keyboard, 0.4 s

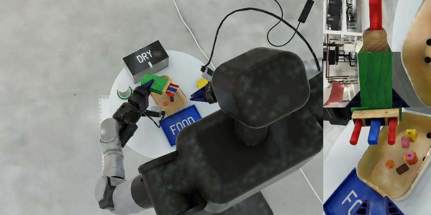R 125 1258 408, -84 54 -6, 23 46 86, 18. L -36 1254 465, 54 30 79, -1 94 -34, 24. Camera 1377, 0 96 28, 100 0 0

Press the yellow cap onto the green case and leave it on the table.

R> d11 f8 w26 i2 e14 j6 L> x24
